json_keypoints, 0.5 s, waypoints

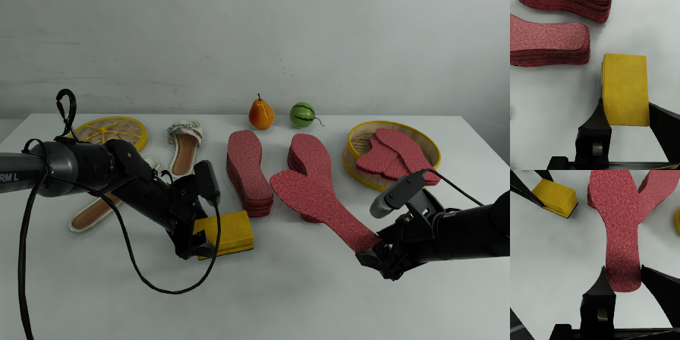R 286 -180 94, 42 38 -83, 65 -76 -2, 58. L 336 102 56, 12 -47 -88, -96 -27 1, 60. Camera 9 24 512, 74 -2 -67, -1 -100 1
{"right": {"points": [235.7, -225.1, 192.7, 260.2, -150.3, 94.2, 311.2, -209.2, 92.9]}, "left": {"points": [320.8, 158.3, 160.8, 297.0, 91.4, 56.0, 374.2, 112.8, 55.5]}}

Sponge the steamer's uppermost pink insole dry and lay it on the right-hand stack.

{"right": {"points": [319.5, -173.4, 209.6, 361.3, -116.1, 105.9, 382.3, -187.4, 101.7]}, "left": {"points": [318.2, 159.2, 162.0, 298.1, 94.2, 57.4, 364.9, 112.0, 56.3]}}
